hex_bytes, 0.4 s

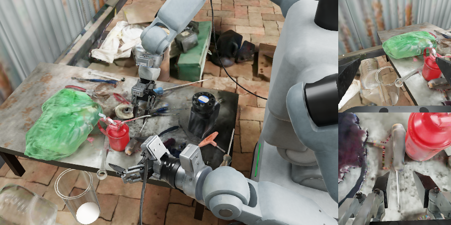R -108 796 717, -21 83 -51, -94 -3 33, 34. L -120 613 445, -81 26 53, 56 4 83, 101. Camera 859, 0 72 69, 100 0 0

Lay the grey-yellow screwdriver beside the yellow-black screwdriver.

8137F68217FF81B7F2A9A800800800800800800000
